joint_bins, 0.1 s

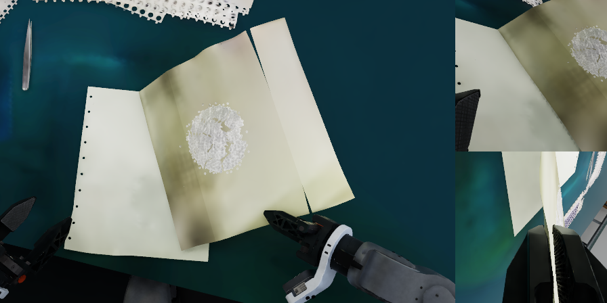R joints 14 -53 -12 -39 -43 -45 32, 184 -92 115, 45 71 -54, 6 58 81, 3. L joints 34 39 48 -32 -71 47 -42, 191 217 138, 78 -56 -27, -36 -77 53, 81. Camera 161 5 695, 20 -6 -98, -1 -100 6

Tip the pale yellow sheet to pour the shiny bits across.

126 126 128 121 130 133 135 0 128 128 128 128 128 128 128 254
